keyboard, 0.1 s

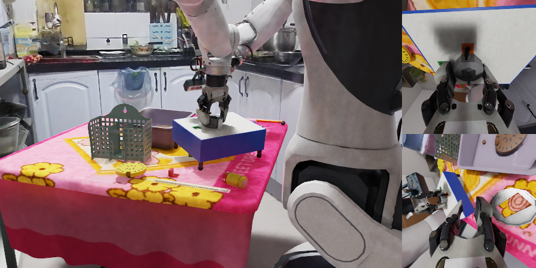R 33 213 1290, -55 71 -45, 7 57 82, 26. L 37 269 1079, -5 99 10, 87 -1 49, 61. Camera 395, 0 28 96, 100 0 0

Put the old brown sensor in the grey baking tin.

L> d5 r3 w4 i2 e4 j1 x41
